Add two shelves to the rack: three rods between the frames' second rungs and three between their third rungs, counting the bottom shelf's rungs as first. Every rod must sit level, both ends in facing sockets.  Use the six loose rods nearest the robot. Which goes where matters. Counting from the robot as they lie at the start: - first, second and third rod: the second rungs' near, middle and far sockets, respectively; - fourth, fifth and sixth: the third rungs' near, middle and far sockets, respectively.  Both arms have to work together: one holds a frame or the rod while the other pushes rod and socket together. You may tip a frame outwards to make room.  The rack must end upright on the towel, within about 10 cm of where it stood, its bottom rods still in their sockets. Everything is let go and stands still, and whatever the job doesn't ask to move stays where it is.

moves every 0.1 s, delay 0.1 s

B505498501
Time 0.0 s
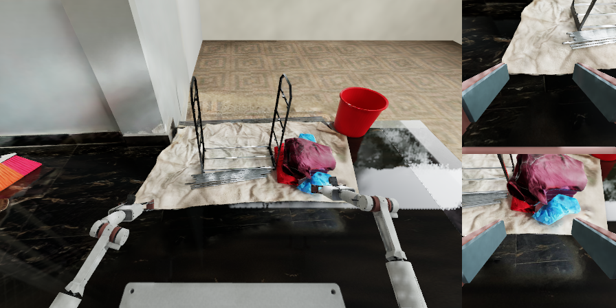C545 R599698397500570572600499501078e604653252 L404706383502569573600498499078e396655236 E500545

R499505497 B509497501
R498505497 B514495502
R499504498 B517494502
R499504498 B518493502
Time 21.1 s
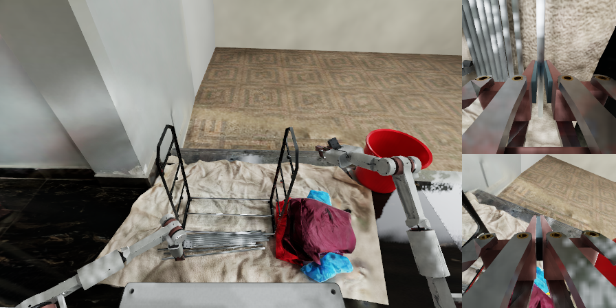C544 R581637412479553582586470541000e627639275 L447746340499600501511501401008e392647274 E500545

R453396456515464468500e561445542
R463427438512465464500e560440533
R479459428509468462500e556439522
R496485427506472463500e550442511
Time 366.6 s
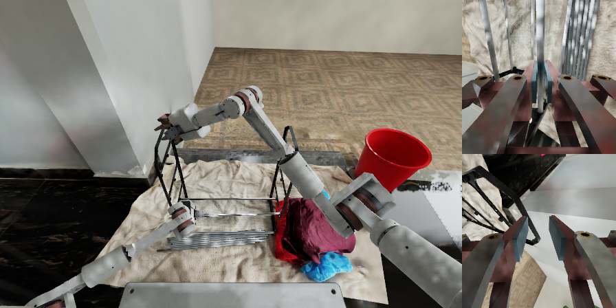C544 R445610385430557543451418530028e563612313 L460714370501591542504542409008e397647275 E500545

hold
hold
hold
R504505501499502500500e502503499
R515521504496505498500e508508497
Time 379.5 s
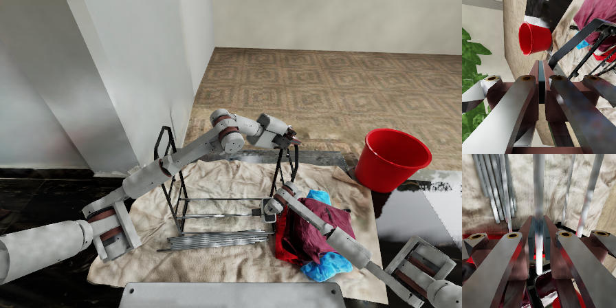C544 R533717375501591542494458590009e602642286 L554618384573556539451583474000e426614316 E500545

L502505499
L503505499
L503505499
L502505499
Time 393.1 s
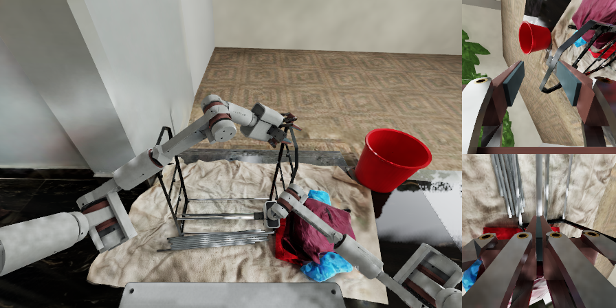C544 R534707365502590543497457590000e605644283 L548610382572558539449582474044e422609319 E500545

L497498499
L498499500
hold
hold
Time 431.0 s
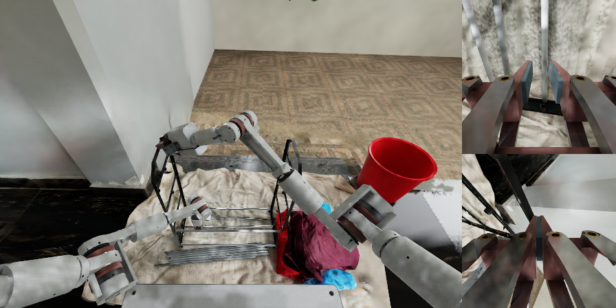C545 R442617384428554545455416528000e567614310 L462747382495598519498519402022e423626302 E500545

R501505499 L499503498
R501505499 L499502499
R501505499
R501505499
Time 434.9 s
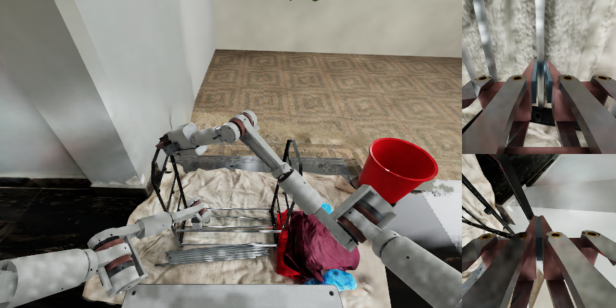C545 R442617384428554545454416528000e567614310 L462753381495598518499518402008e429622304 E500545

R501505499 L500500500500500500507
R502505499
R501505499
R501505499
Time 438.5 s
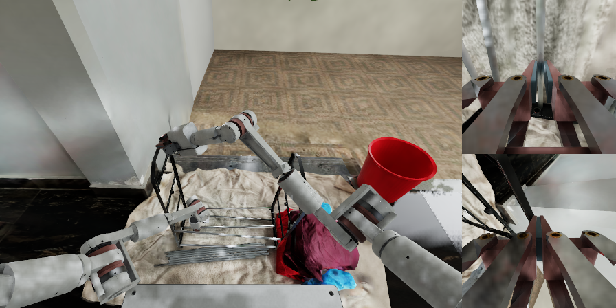C545 R442617384428554545455416529000e567614310 L461751380495598517499517402009e424625302 E500545

R501505499
R501505499
R502505499
R502505499
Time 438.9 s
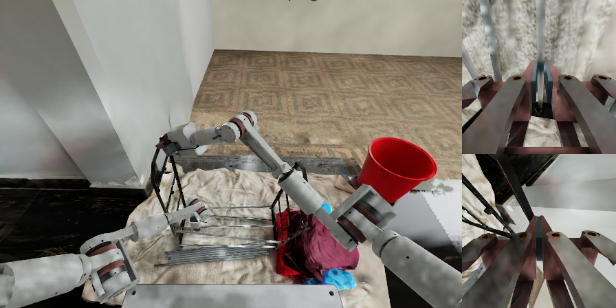C545 R442617384428554545455416529000e567614310 L461750380495598518499518402009e424625302 E500545

R501505500
R501505499
R501505499
R501505499
R502505499
R502505499
R501505499
R501505499 L500500500500500500490
R502505500
R501505500
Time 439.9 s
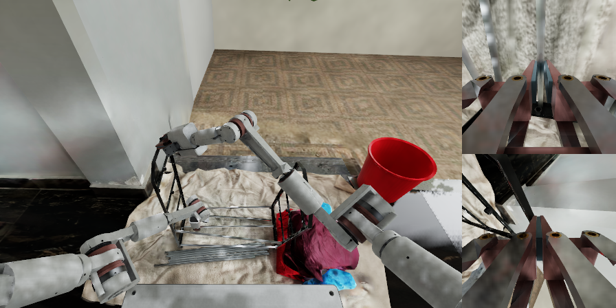C545 R442617384428554545455416529000e567614310 L461750380495598518499518402008e424625302 E500545

R501505499
R501505499
R501505499
R502505499
R502505499
R501505499
R501505500
R501505499 L501500499
R501505499 L500501499
R502505499
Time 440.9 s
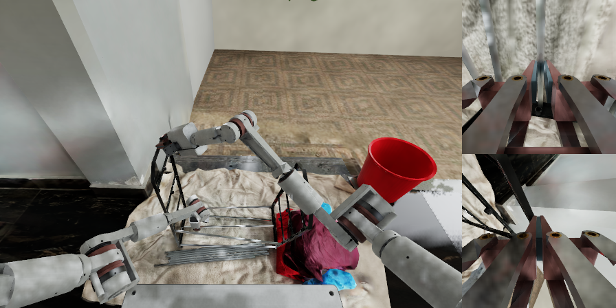C545 R442617384428554545455416529000e567614310 L461750380495598518499518402008e424625302 E500545

R502505499
R501505500
R501505500 L500501500500500501493
R501505499
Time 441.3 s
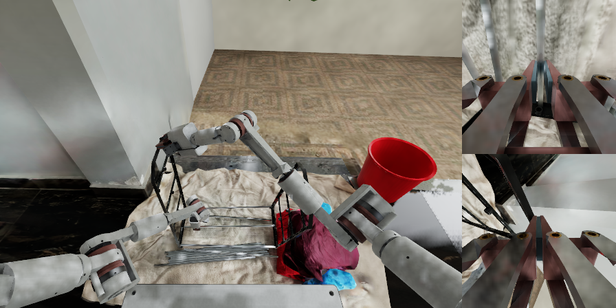C545 R442617384428554545455416529000e567614310 L460750381495598518499518402008e424625302 E500545

R501505499
R502505499
R502505499
R501505499
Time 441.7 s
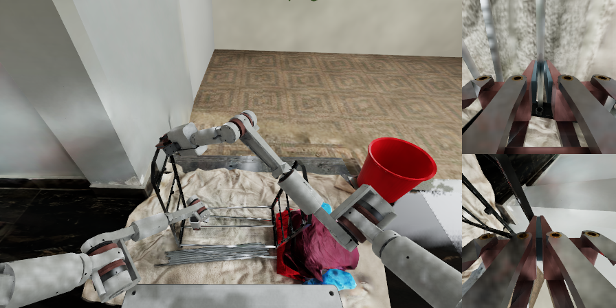C545 R442617384428554545455416529000e567614310 L460750381495598518499518402008e425625303 E500545

R501505499 L500500500500500501493
R501505499
R501505500
R501505500
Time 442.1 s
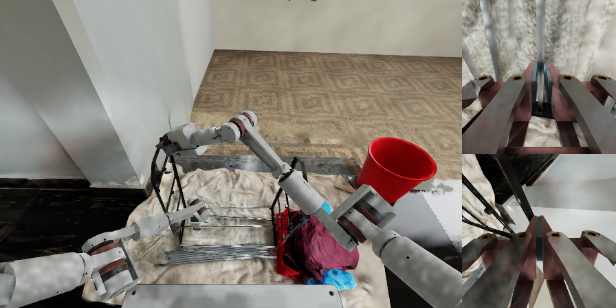C545 R442617384428554545455416529000e567614310 L460750381494598518499518402008e426625303 E500545

R502505499
R502505499 L500501500
R501505499 L500501500500500501493
R501505499
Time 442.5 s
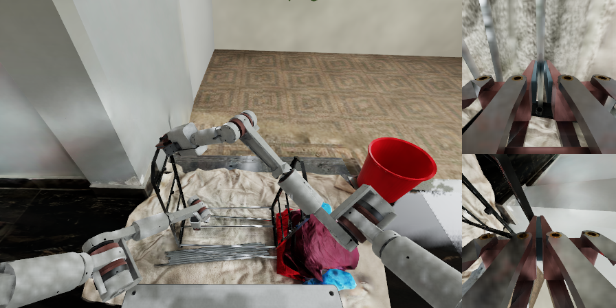C545 R442617384428554545455416529000e567614310 L460751381493598518499518402008e426624303 E500545

R501505499
R501505499
R502505499
R502505500 L500501500500500501493
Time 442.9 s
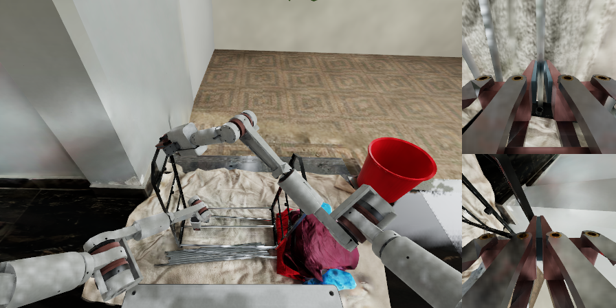C545 R442617384428554545455416529000e567614310 L460751381493598518499518402008e427624303 E500545

R501505500
R501505499
R501505499
R501505499
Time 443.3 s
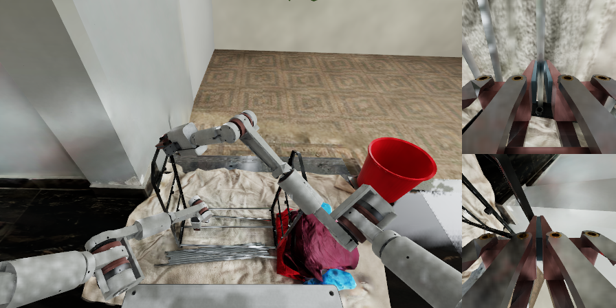C545 R442617384428554545455416529000e567614310 L460751381492598518498518402008e428624303 E500545

R502505499
R502505499
R501505499
R501505500
R502505500
R501505499
R501505499
R502505499
R501505499
R501505500
R501505499
R502505499
R502505499
R501505499 L500500500500500501493
R501505500 L500500500
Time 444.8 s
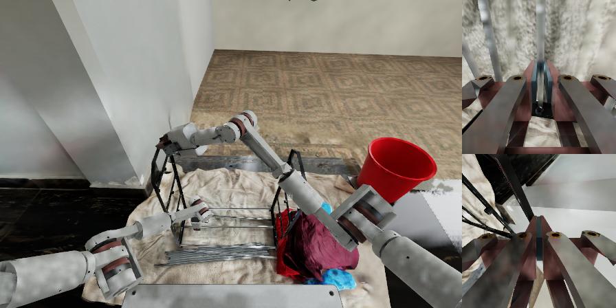C545 R442617384428554545455416529000e567614310 L460751381492598518498518402008e428623303 E500545

R501505500
R501505499
R501505499
R502505499
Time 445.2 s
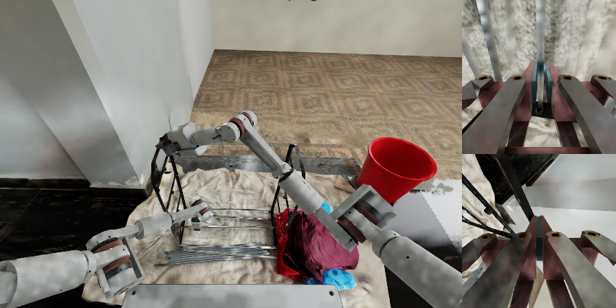C545 R442617384428554545455416529000e567614310 L460751381492598518498518402008e429623304 E500545

R502505499 L499501500500500501493
R501505499
R501505499
R501505499
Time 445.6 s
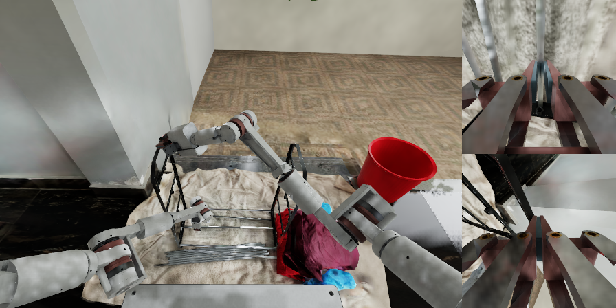C545 R442617384428554545455416529000e567614310 L460751381491598518498518402008e429623304 E500545

R501505499
R502505500 L500501500500500501493
R501505499
R501505499
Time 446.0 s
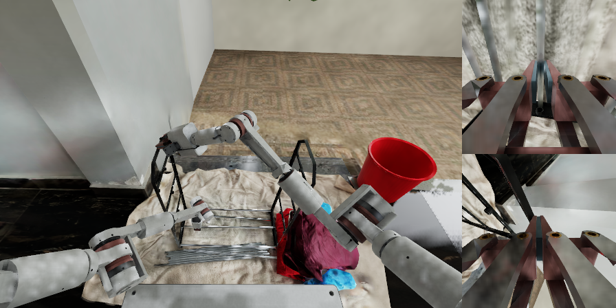C545 R442617384428554545455416529000e567614310 L460751381490598518498518402008e430622304 E500545

R502505499
R501505499
R501505500 L500501499500500501493
R501505499
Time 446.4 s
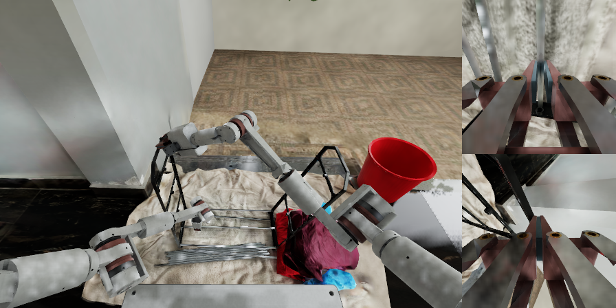C545 R442617384428554545455416529000e567614310 L460751381490598518498518402008e430622304 E500545

R501505499
R502505500
R502505499
R501505499 L500501500500500501493e507495503
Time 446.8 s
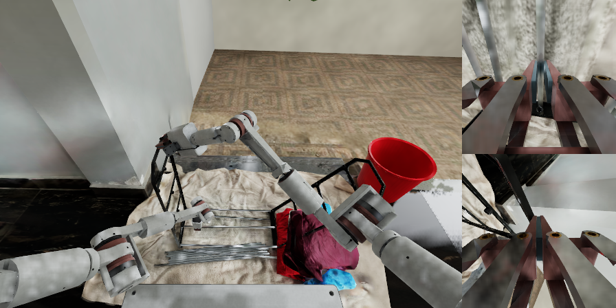C545 R442617384428554545455416529000e567614310 L460751381490598518498518402008e431621305 E500545

R501505499 Le507495503
R501505499
R501505499
R502505500
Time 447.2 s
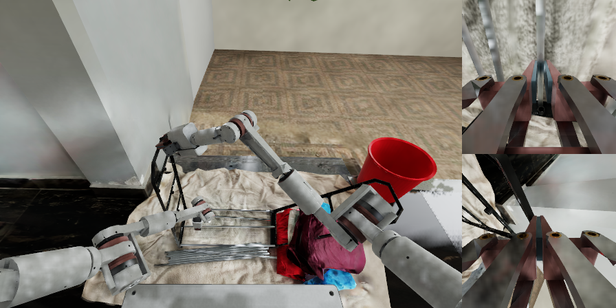C545 R442617384428554545455416529000e567614310 L460751381489598519498519402008e432621305 E500545

R502505500
R501505499
R501505499
R501505499
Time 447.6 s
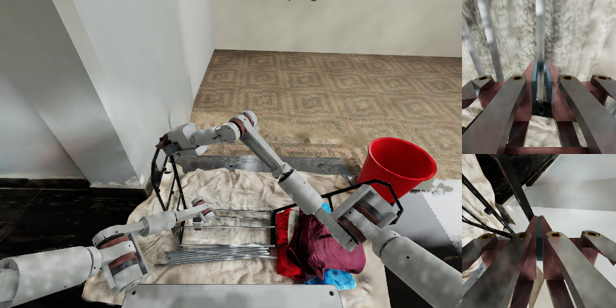C545 R442617384428554545455416529000e567614310 L460751381489598519498518402008e432621305 E500545

R501505499
R502505499
R502505500
R501505500
R501505499
R501505499
R501505499
R502505499
R502505499
R501504500
R501505500 L500500499500500499493
R501505499
R502505499 L499500500
R502505499 L500499500500500499493
R501505499
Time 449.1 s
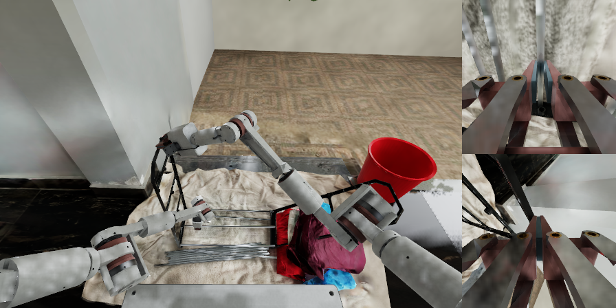C545 R442617384428554545455416529000e567614310 L461751382490598519497519402008e431622305 E500545

R501505499 L500500500500500498493
R501505499
R501505500
R502505500 L500499500500500498493
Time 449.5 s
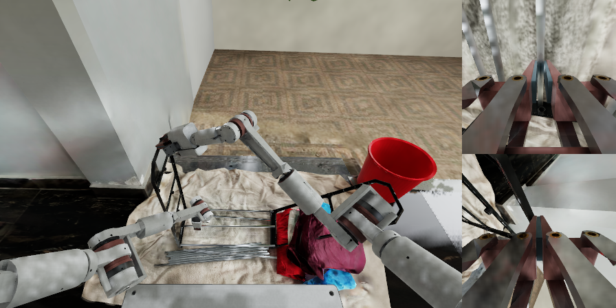C545 R442617384428554545455416529000e567614310 L461751382491598519497519402008e429623304 E500545

R501504499 L502499500
R501505499 L501501500
R502505499 L503500500
R501505499 L504499500
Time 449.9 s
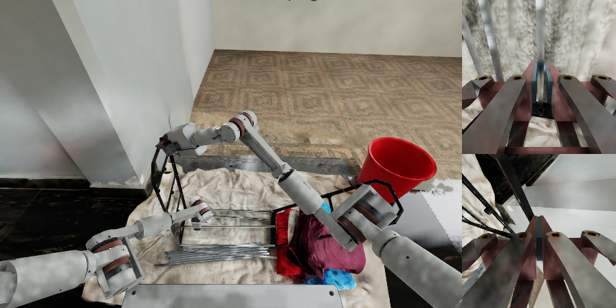C545 R442617384428554545455416529000e567614310 L461751381492598519498518402008e428623304 E500545

R501505499 L504499500
R501505499 L504500500
R501505499 L504500500
R501505499 L504499500
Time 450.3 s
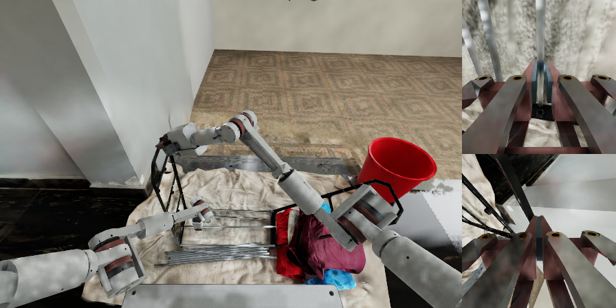C545 R442617384428554545455416529000e567614310 L462751381492598518497518402008e430622304 E500545

R501505500 L504499500
R502505500 L504499500
R502505499 L504500500
R501505499 L504500501e505496503
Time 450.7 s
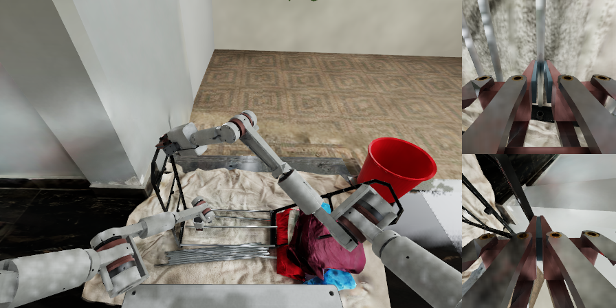C545 R442617384428554545455416529000e567614310 L463751381492598518497518402008e431622304 E500545

R501505499 L503499501
R502505499 L502499501
R501505499
R501505499
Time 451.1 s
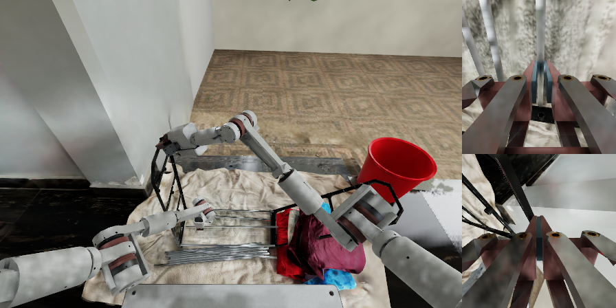C545 R442617384428554545455416529000e567614310 L464751381492598519497518402008e432621305 E500545

R501505499
R501505500
R502505500
R502505499
R501505499
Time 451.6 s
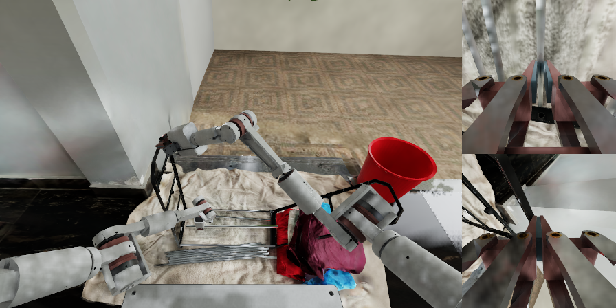C545 R442617384428554545455416529000e567614310 L464751381493598519497519402008e432621305 E500545

R501505499
R501505499
R501505499
R502505499
R502505499 L500499499
R501505499 L499499499500500501493
R501505499 L499499499e503499501
R501505500
R501505500 L500498500500500501493
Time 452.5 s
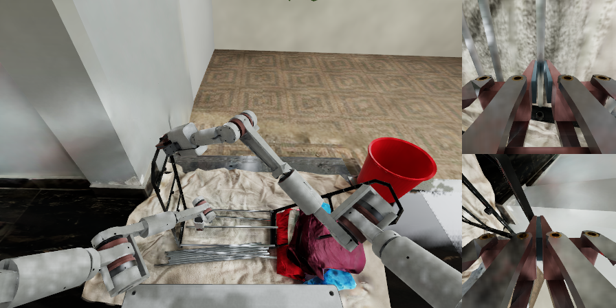C545 R442617384428554545455416529000e567614310 L464750381492598519497518402008e431621305 E500545

R501505499 L499498499
R501505499 L499498499
R502505499 L499499500500500501493
R502505499 L499499499e504499500
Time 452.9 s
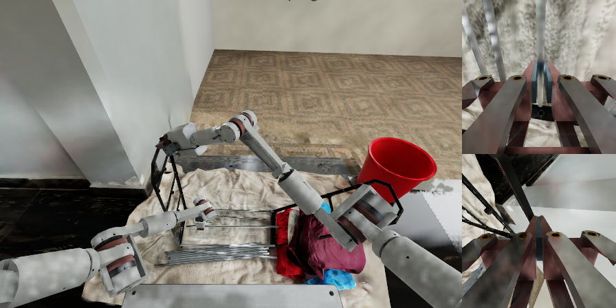C545 R442617384428554545455416529000e567614310 L464750381491598518497518402008e431622304 E500545

R501505499 L500498499500500501493
R501505499 L500498499
R502505500 L499499499500500501493
R502505500 L499499499
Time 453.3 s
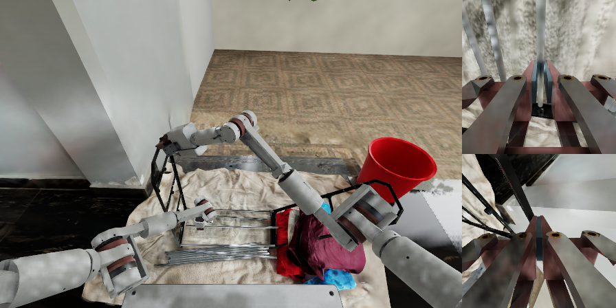C545 R442617384428554545455416529000e567614310 L464749381490598519497518402008e432622304 E500545

R501504499 L499498499500499502493
R501505499 L499498500
R501505499 L500498499
R501505499
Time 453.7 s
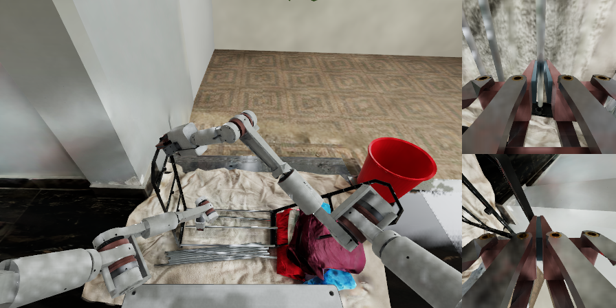C545 R442617384428554545455416529000e567614310 L464749380488598518497518402008e432622304 E500545

R501505499
R501505499
R502505500
R502505500
R501505499
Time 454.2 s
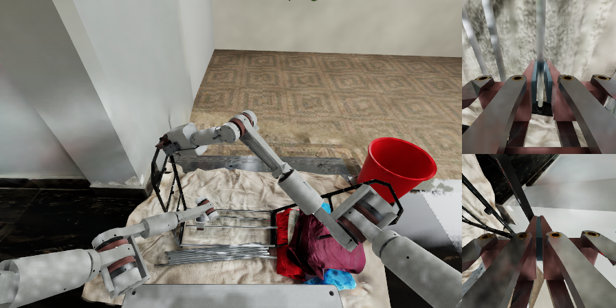C545 R442617384428554545455416529000e567614310 L464748380488598518497518402008e432622304 E500545

R501505499
R501505499
R501505499
R502505499
R502505499
R501505500
R501505500
R501505499 L500500500
R501505499 L499499500
R502505499 L498499500
R502505499 L497499500
R501505499 L498500500
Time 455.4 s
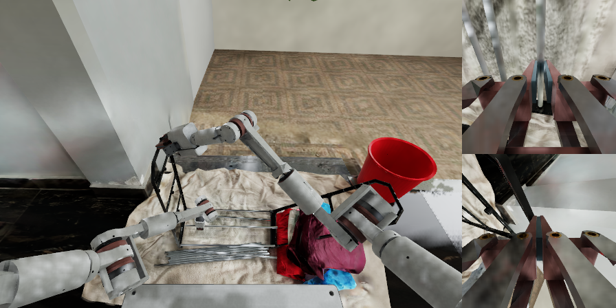C545 R442617384428554545455416529000e567614310 L463748380488598518497518402008e431622304 E500545

R501505499
R501504500
R501505499
R501505499
R502505499
R502505499
R501505499
R501505500
R501505500
R501505499
R502505499
R502505499
R501505499
R501505499 L500499500
R501505499
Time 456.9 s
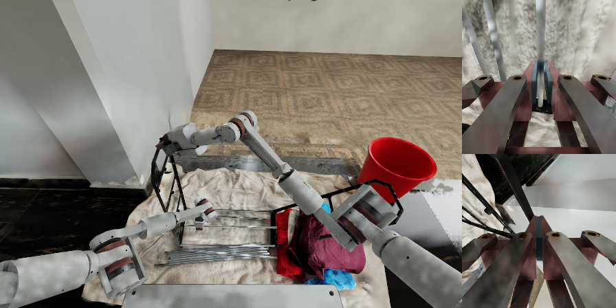C545 R442617384428554545455416529000e567614310 L463748380488598518498518402008e430623304 E500545

R501505499
R502505500 L499500500
R501505500 L498500500
R501505499 L497500500
R502505499 L497500500
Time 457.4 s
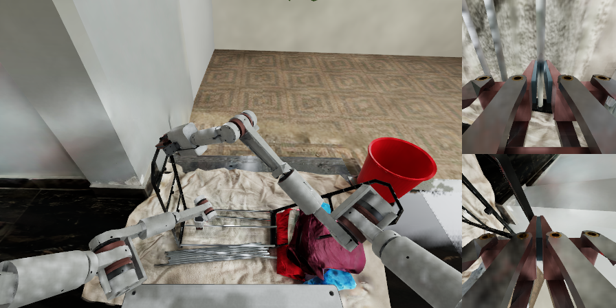C545 R442617384428554545455416529000e567614310 L462748381488598519498518402008e430623303 E500545

R501505499
R501505499
R502505499
R501505499
R501505499
R501505499
R501505499
R501505499
R502505500
R502505500
R501505499
R501505499
R502505499
R501505499 L501500501
R501505499 L502500501
